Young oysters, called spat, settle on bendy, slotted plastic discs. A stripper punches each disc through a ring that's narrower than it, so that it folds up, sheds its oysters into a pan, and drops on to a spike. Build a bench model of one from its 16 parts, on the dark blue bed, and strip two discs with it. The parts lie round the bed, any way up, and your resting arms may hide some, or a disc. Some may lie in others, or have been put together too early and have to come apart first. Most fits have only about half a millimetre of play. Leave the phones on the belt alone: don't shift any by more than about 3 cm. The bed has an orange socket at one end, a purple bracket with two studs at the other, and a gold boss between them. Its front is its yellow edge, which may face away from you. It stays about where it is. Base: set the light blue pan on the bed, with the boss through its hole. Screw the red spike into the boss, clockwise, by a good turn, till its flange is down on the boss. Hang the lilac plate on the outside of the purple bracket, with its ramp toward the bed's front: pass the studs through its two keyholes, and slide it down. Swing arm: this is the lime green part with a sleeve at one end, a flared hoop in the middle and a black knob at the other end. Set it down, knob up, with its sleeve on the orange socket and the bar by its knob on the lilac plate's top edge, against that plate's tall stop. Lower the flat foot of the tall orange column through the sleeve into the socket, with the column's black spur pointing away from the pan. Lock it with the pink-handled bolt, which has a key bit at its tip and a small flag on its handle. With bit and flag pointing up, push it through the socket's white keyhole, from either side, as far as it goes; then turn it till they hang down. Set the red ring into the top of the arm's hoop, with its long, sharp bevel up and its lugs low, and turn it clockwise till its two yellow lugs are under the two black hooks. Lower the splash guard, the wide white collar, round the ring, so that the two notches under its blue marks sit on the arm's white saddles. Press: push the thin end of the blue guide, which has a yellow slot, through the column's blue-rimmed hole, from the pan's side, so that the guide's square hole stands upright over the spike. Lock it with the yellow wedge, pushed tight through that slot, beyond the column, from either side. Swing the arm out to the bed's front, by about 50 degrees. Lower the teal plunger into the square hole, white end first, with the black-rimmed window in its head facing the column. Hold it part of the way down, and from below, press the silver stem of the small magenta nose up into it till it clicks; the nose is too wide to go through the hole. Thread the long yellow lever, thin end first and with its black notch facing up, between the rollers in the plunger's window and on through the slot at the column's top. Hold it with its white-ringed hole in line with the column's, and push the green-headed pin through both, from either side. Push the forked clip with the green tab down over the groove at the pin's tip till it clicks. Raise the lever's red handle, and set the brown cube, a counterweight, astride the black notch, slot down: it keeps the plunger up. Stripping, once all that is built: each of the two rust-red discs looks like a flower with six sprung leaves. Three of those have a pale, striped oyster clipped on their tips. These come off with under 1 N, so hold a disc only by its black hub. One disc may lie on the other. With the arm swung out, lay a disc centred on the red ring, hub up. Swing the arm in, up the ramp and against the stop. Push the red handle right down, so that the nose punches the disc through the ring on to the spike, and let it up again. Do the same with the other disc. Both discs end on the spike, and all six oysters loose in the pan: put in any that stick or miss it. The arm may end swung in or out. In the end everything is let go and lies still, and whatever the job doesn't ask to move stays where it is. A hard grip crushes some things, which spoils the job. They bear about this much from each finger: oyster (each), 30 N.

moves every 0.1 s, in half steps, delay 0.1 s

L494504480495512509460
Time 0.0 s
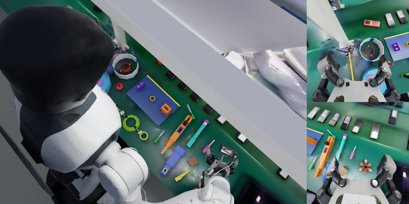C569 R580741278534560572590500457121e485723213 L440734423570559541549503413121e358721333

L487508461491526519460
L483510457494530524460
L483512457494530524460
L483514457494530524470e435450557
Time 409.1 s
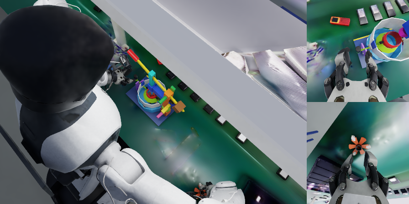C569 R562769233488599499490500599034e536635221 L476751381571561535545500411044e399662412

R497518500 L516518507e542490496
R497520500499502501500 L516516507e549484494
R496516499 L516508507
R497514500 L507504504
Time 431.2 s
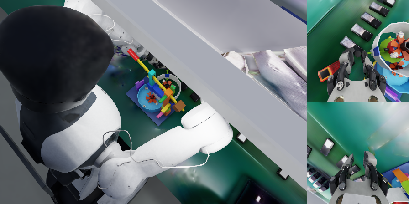C569 R573751303515592465401515496030e537632281 L520755398579560487486498401020e436647398

L450498495500480503490
L438496494501470501490
L452498493500480500490
L453496489500480500490
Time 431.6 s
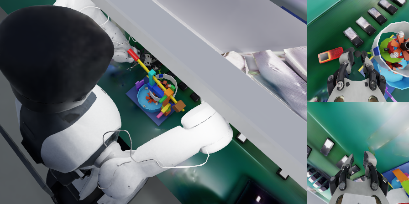C569 R573751303515592465401515496030e537632281 L510755398579561500502498400020e431642400

L440494485501472501490
L456496486501480501490
L457496482501480501490
L441494475501472501490
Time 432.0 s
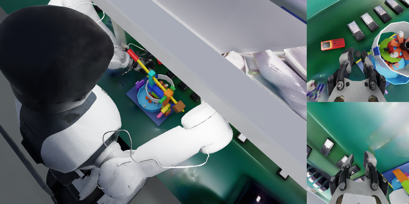C569 R573751303515592465401515496030e537632281 L500754395578561515519500402020e427642402

L455498480499480501490e475512515
L457500476499480501490e475522518
L450498472500474500490
L459502473499480501490
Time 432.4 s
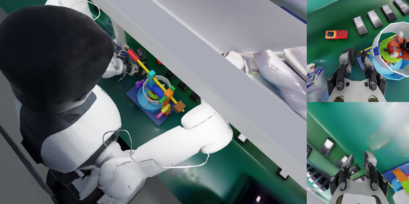C569 R573751303515592465401515496030e537632281 L490753391574561529536501407020e423645405

L468502476499484501490
L468500476500482500490
L472502477497486500490
L480502481497490500490
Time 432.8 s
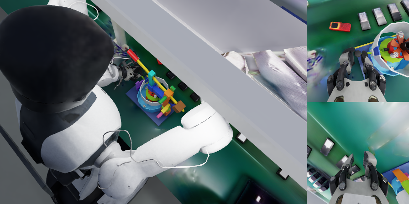C569 R573751303515592465401515496030e537632281 L484753387569561538547501412020e421651406

L482502484499490499490e517512494
L482502484499492499490e525506491
L491500489
L493502490499496501490
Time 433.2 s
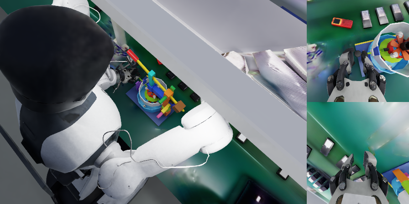C569 R573751303515592465401515496030e537632281 L482753385568561542552501414020e423653406

L491502489
L491502489500496500490e518502492
L490502488500494500490e521502489
L491500489
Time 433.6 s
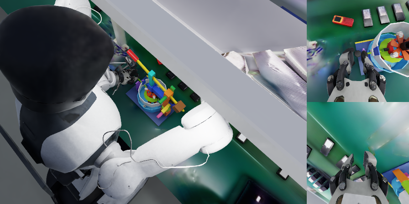C569 R573751303515592465401515496030e537632281 L480753384566561545555501417020e424654405

L493500490499496501490
L496502493
L498502496
hold
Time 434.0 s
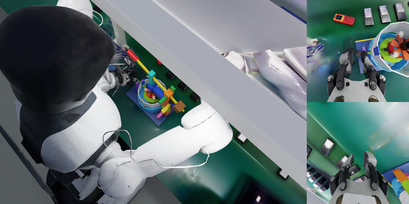C569 R573751303515592465401515496030e537632281 L479753383564562546557501418020e425655405

hold
L497500494
L494500492
L496500493
L497500494e507494496
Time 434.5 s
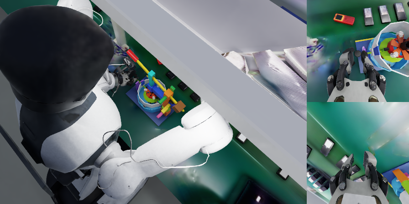C569 R573751303515592465401515496030e537632281 L478753382564561546557501418020e425655405

L498500496
hold
hold
hold
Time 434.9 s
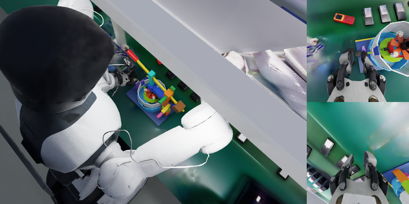C569 R573751303515592465401515496030e537632281 L478753382564562546557501418020e426655405

L500500497499502499517
L500500497499502499517
L500500500500500500514
hold
hold
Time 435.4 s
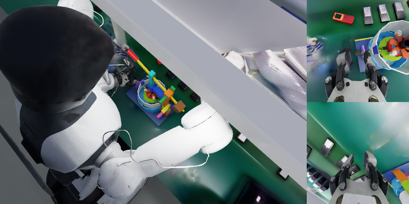C569 R573751303515592465401515496030e537632281 L478754382565562545557501418035e426655405

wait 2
L480480487
L458460472
L462460494499516499511
L477466525497534497511e467396497
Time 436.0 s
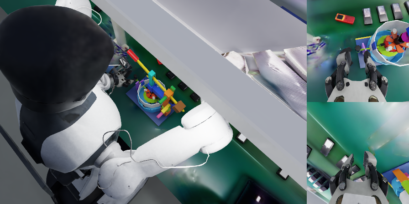C569 R573751303515592465401515496030e537632281 L473748378568561540551499414039e423649405

L476466555501536499507e470374483
L475464559504534498500
L478460556504534498500
L480458550504536498500
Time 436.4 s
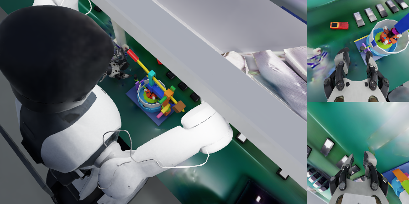C569 R573751303515592465401515496030e537632281 L470741386578559518525497403046e418629401

L485452546504536498500
L486448542504534498500
L491440533504534498500
L494436527503536497500
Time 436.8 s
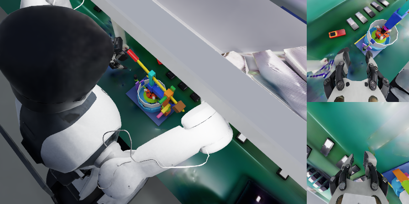C569 R573751303515592465401515496030e537632281 L467730391581558496498497400046e415615392

L498430520503536497500
L499428518504534496500
L502424513503536494500
L502424513501536496500
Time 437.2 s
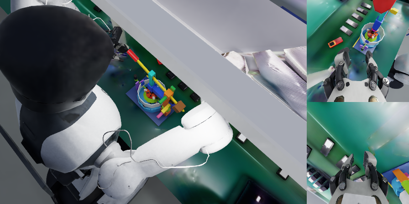C569 R573751303515592465401515496030e537632281 L467716392579556473470497405046e413606385

L503424511503536497500
L503426511503536497500
L511430500501536496500e470486491
L519434488501536493500e470490497
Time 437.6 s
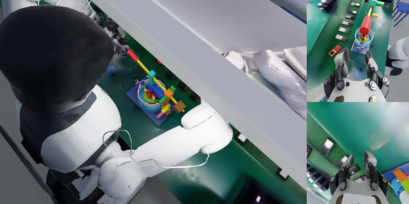C569 R573751303515592465401515496030e537632281 L467702392569555453445497417046e409601381

L528452476501526493500
L526476475500514497500
L520488472500510500500
L515490478500508500500e494498497
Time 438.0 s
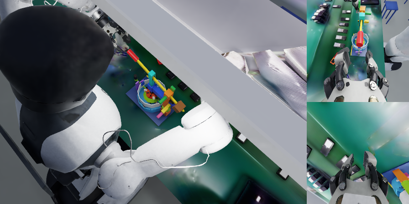C569 R573751303515592465401515496030e537632281 L471695388563553443434500425046e407600380

L514492483500506500500e490498502
L511492485
L508494488499504499500
L507496490
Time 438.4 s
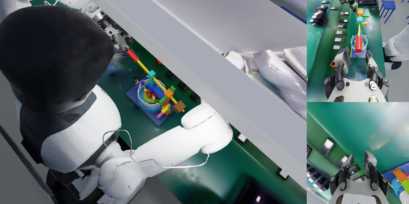C569 R573751303515592465401515496030e537632281 L473694385561553441431500428046e407600379

L507496490500504500500
L507498490
L507496490500504500500
L504498493
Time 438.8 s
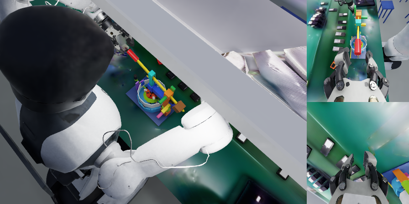C569 R573751303515592465401515496030e537632281 L475693383560553440429500429046e407599379

hold
hold
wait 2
L516516485
L532530472497500500500
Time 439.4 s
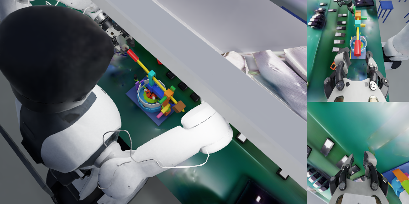C569 R573751303515592465401515496030e537632281 L477694382560553440429500429046e409600379

L529532467
L523526472
L511514485499502501460
L503506494499502501460
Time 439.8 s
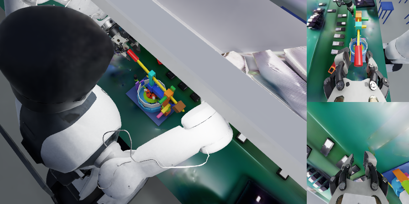C569 R573751303515592465401515496030e537632281 L481699377559552439429499430033e414602379

L500500500500500500468
L500500500500500500478
L500500500500500500478
L500500500500500500478
L496528504488500489490
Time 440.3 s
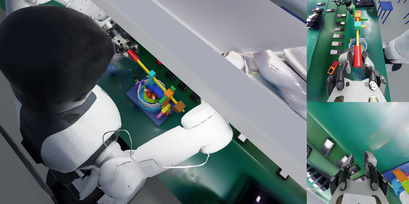C569 R573751303515592465401515496030e537632281 L481699377559552438428499430024e414605382

L492556509479500478490
L490566507477498481490
L493558504480498484490
L496554502480500484490e480588571
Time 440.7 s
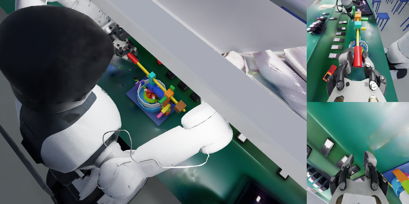C569 R573751303515592465401515496030e537632281 L480709378565534432428500430023e413617395

L497556500480500484490e473596567
L501556499482498484490
L501554496482498484490
L500536497488500492490e478566529
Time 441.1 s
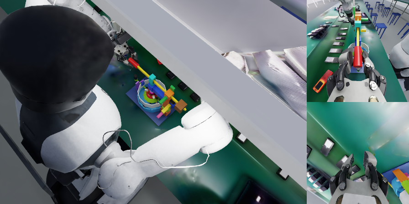C569 R573751303515592465401515496030e537632281 L480719378569516429428500430023e411634406

L500532497490500493490e473564526
L504528498488500489490
L504532496488500489490
L503520497494500495490e481544512
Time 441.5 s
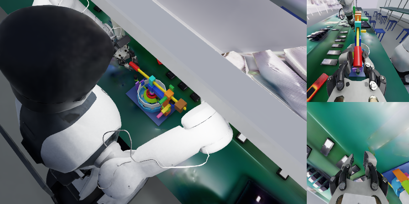C569 R573751303515592465401515496030e537632281 L481725378569507428428499431023e408647410

L501516496496500496490e471540511
L503514497493498493490
L503516497493498493490
L503514497496500496490
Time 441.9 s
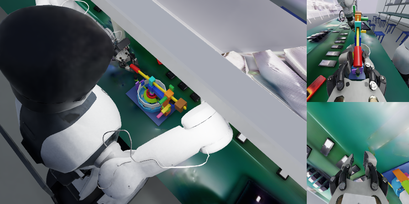C569 R573751303515592465401515496030e537632281 L481728377570501428428499430023e406655411

L503512497497500497490e480532503
L503512497496500496490e473534505
L501510499494500495490
L501508499
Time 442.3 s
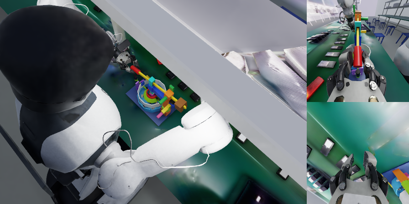C569 R573751303515592465401515496030e537632281 L482730377570497428428499430023e404660412

L501504499
Le487510502
Le487510502
hold
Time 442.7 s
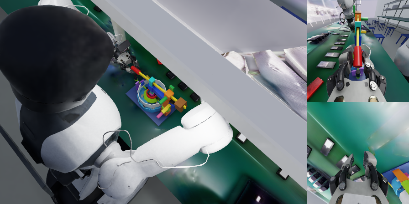C569 R573751303515592465401515496030e537632281 L482730376569497428428500431023e403661412

hold
hold
L496470504512500511490
L490440510523500522490
L493414513528500523490
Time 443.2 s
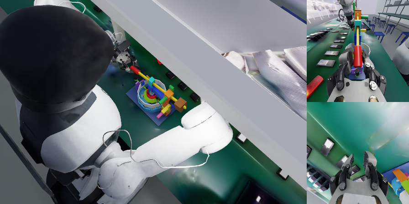C569 R573751303515592465401515496030e537632281 L481726377569509428428498431023e398653411

L495410509528500523490
L499408504528500523490
L503408500528500523490
L508410494529502522490
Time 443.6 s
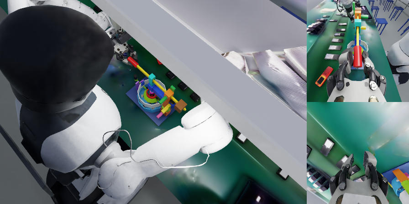C569 R573751303515592465401515496030e537632281 L480710378565536433429497430023e388630406

L511412491529502522490
L507446493517502511516
L503478497507502501516
L497500500501500501513
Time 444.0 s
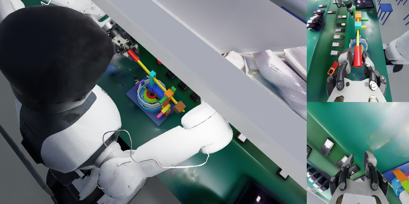C569 R573751303515592465401515496030e537632281 L481699377560550438429499430035e385616398

hold
hold
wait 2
L485488516
L470478529
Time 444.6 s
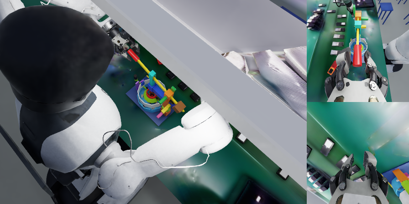C569 R573751303515592465401515496030e537632281 L480699377559551438428499431038e384616397

L471476536
L487486523
L488494519
L484496520e497494494
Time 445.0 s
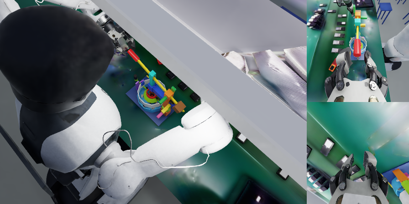C569 R573751303515592465401515496030e537632281 L475696382560551438428499430038e379616397

L484496523e501490493
L485500519
L489500515
L492498512
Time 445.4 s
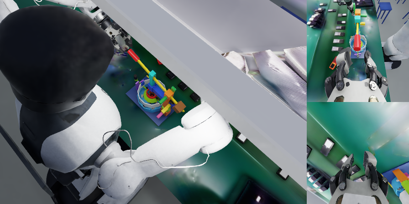C569 R573751303515592465401515496030e537632281 L472696386560551438428499430038e379615396

L492498512e511488494
L492498512e517484491
L492502512
L495502511
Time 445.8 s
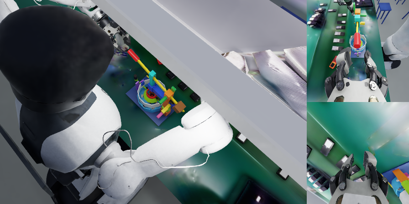C569 R573751303515592465401515496030e537632281 L471695387560551438428499430038e380614395

L497500509
L499500504e510492495
Le511492497
hold
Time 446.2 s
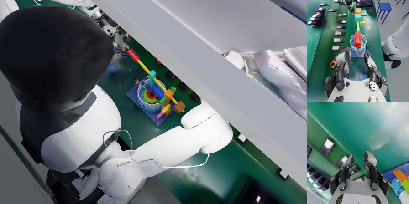C569 R573751303515592465401515496030e537632281 L470695388560551438428499430038e380614395

hold
hold
hold
hold
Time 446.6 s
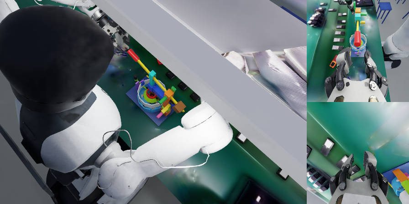C569 R573751303515592465401515496030e537632281 L470695388560551438428499430038e380613394

hold
hold
hold
hold
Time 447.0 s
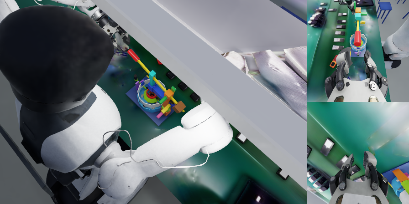C569 R573751303515592465401515496030e537632281 L470695388560551438429499430038e381613394

hold
hold
hold
hold
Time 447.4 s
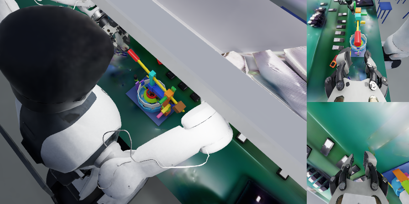C569 R573751303515592465401515496030e537632281 L470695388560551438429499430038e381613394

done
